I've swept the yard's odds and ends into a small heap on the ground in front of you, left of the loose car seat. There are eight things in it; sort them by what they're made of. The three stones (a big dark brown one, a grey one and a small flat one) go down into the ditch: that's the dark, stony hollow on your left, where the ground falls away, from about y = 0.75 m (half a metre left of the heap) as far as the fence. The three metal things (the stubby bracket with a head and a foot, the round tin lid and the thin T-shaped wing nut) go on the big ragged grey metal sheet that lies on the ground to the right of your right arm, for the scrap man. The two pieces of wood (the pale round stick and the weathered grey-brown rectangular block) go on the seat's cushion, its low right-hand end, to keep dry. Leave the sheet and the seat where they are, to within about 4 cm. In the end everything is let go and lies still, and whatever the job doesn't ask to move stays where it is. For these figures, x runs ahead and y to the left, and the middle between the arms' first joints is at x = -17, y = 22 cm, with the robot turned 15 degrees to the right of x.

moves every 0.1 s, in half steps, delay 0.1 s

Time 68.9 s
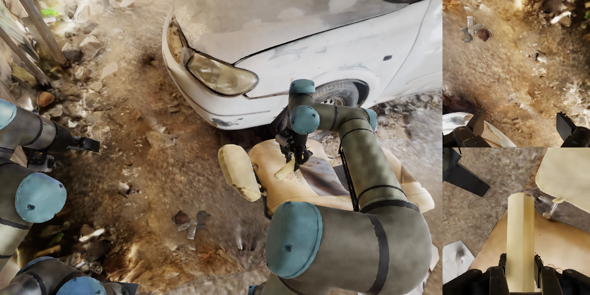C551 R574690383506596475442524578034 L395644367502589546400498509088

R645564623506506504490
R660578610506506502490
R696602608506508502490
R677590595504508502490
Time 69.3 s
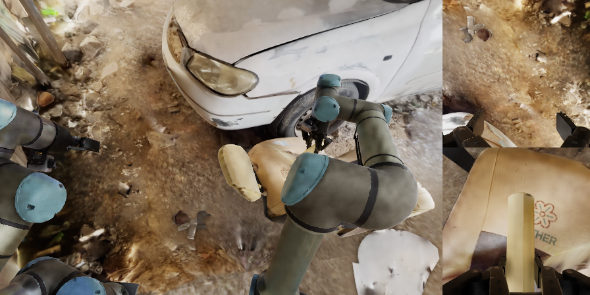C551 R605704409503598478446520582034 L395644367502589546400498509088

R682602571504506504490
R710626561506506502490
R689612552506506502490
R680618529506506500490
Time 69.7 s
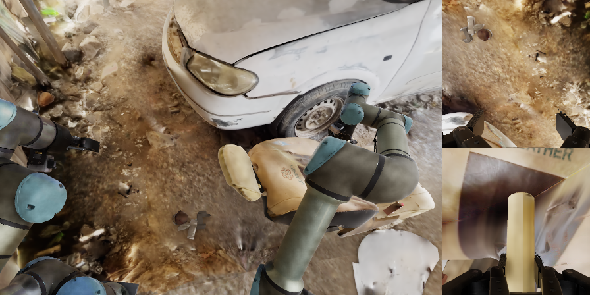C551 R643725424501598482449516585034 L395644367502589546400498509088

R699636512506508502490
R677620507506506500490
R660622488504506500490
R667634473504506500490
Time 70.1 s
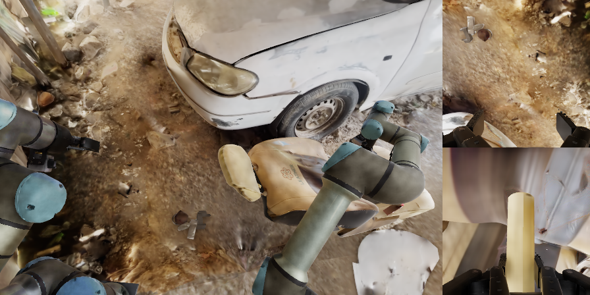C551 R674746426500599485453513587034 L395644367502589546400498509088

R718676454506508500490
R683662440506506500490
R649640438506506498490
R617616442504504498490
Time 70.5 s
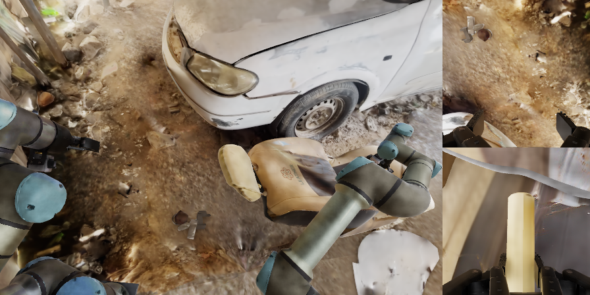C551 R708774418500599489457510589034 L395644367502589546400498509088

R582586454
R548554469500502500490
R519524487
R506506498
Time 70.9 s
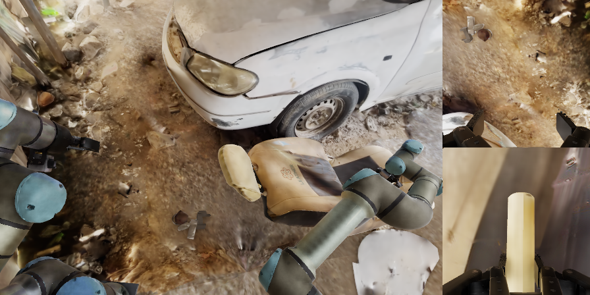C551 R722788410501599490458510590034 L395644367502589546400498509088

hold
hold
hold
hold
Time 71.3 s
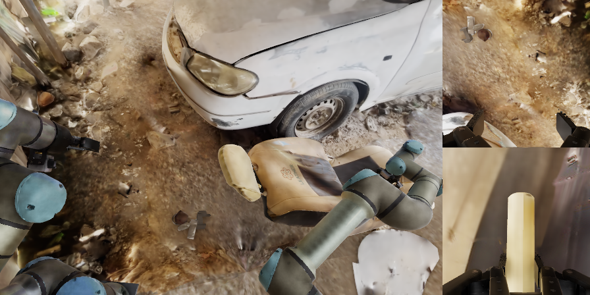C551 R723789410501599490459510591034 L395644367502589546400498509088

R500504498
R500506500
R500506500
R500506500
R500506500
R500506500
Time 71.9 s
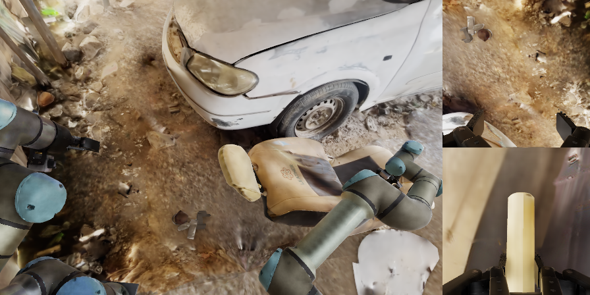C551 R723790410501599490459510591034 L395644367502589546400498509088

R500506500
R500504500
R500506500
R500506500
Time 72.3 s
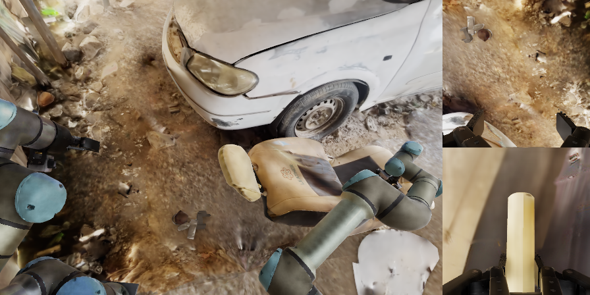C551 R723791410501599490459510591034 L395644367502589546400498509088

R500508500
R500506500
R500506500
R500504500
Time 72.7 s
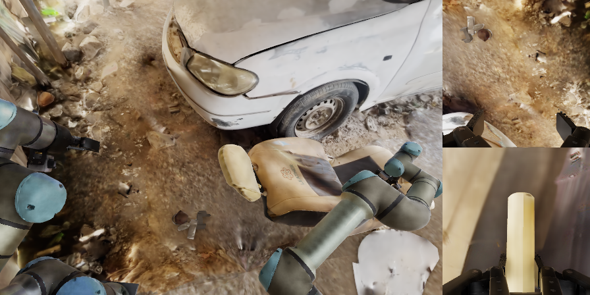C551 R722792410501599490459510591034 L395644367502589546400498509088

R500504500
R500506500
R500506500
R500508500
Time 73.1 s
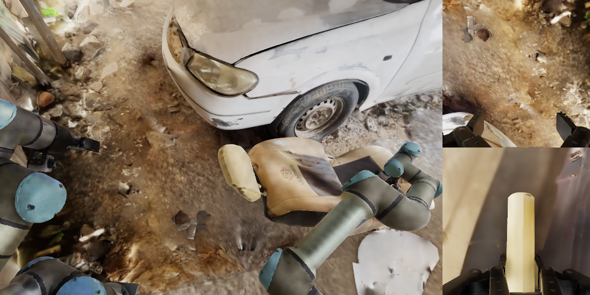C551 R723792410501599490459510591034 L395644367502589546400498509088

R500500500
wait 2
R500496500
R500494500
R500494500
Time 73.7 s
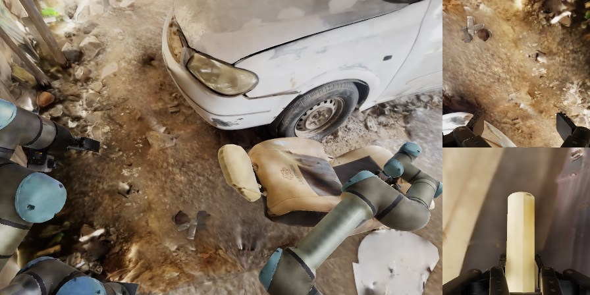C551 R723793410501599490459510591035 L395644367502589546400498509088

R500496500500500500516
R500496500500500500516
R500496500500500500516
R500496500500500500512
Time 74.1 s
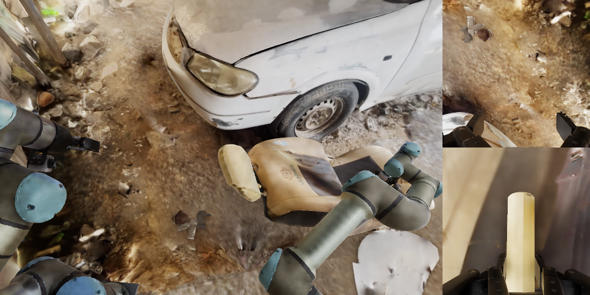C551 R723793410501599490459510591044 L395644367502589546400498509088

hold
hold
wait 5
R500480502
R500458502
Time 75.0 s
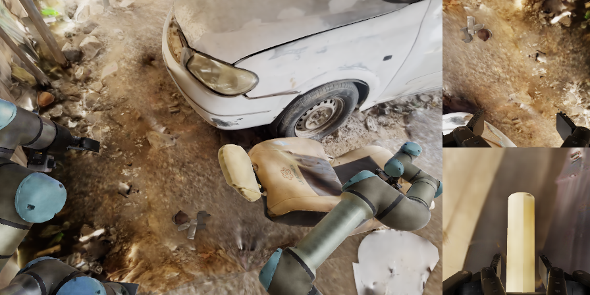C551 R723792410501599490459510591050 L395644367502589546400498509088

R490428499500498500514
R480414493502496500514
R455402482502488500513
R440402473504484500500
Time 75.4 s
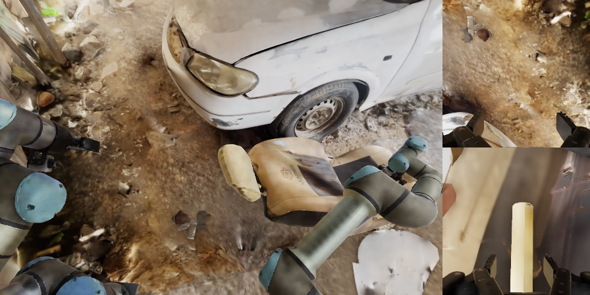C551 R720779409501599490457509590063 L395644367502589546400498509088

R428402466502480502500
R428404466504482502500
R426404466502482502500
R426404464504482500500
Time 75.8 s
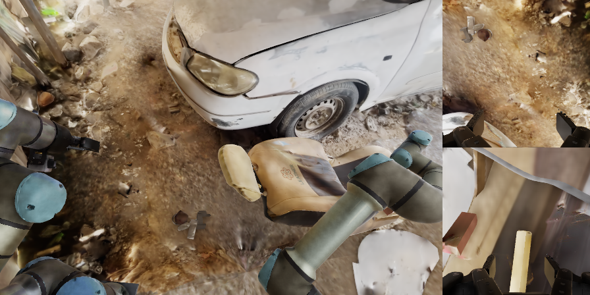C551 R708761403501600492447507585064 L395644367502589546400498509088

R426404466502480500500
R426404466504480500500
R426404466504480502500
R428404464504482502500
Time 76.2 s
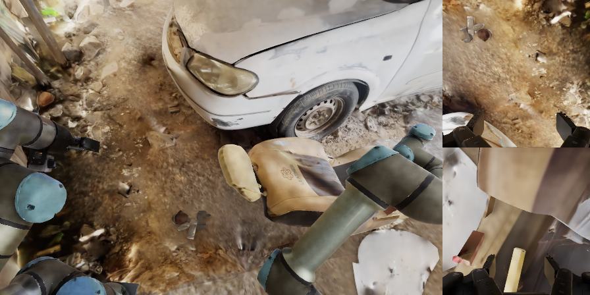C551 R694744396501600494438506578064 L395644367502589546400498509088

R428404466502482502500
R426404466502482500500
R426406464504480502500
R426406464504480502500
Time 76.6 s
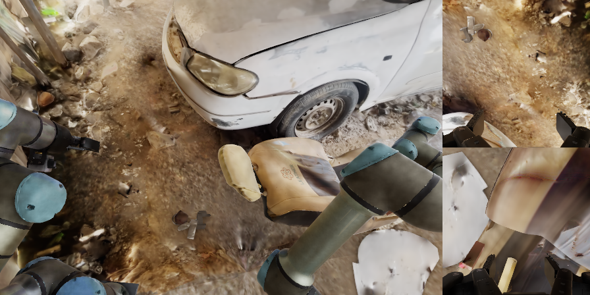C551 R681726389501600496429504571064 L395644367502589546400498509088

R426406464502480502500
R426404464502482500500
R426404464502482500500
R426404464504482502500
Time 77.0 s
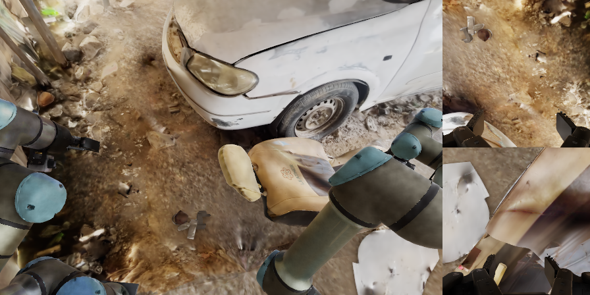C551 R668708382501600498421502562064 L395644367502589546400498509088

R426406466504480502500
R426406466504480502500
R453442478502488500500
R480476491
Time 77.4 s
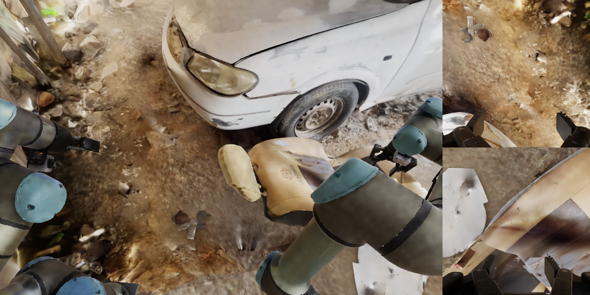C551 R655691376500600500415500552064 L395644367502589546400498509088

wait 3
L504504506
L515516521498500500500
L530534544494498498500
L548556568492498498500
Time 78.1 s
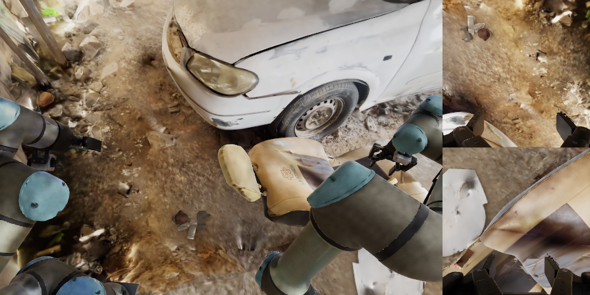C551 R653690375500600500414500551064 L396646369502589546400498509088

L563578587490498499500
L577602598488498499500
L588626606484496499500
L598650603484496497500
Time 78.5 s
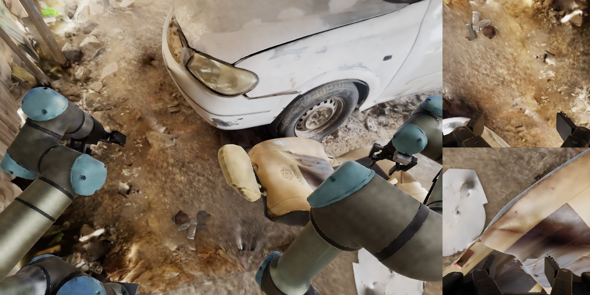C551 R653690375500600500414500551064 L408660385502592540400499507088

L601676599482496499500
L603700587482496499500
L602718571480494501500
L597734551480494501500
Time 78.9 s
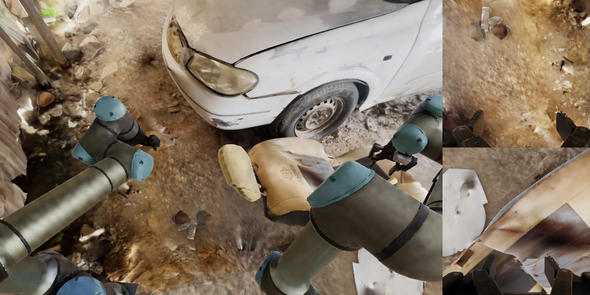C551 R653690375500600500414500551064 L426693403502596529400501504088

L588746529480492501500
L576752506480492503500
L563750483482492503500
L548744463482494505500
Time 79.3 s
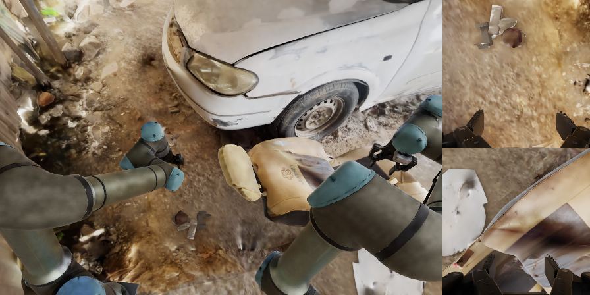C551 R653690375500600500414500551064 L442737408500598518400500499088

L533732448482494505500
L521714437484494505500
L508692429486494505500
L498668428488494505500
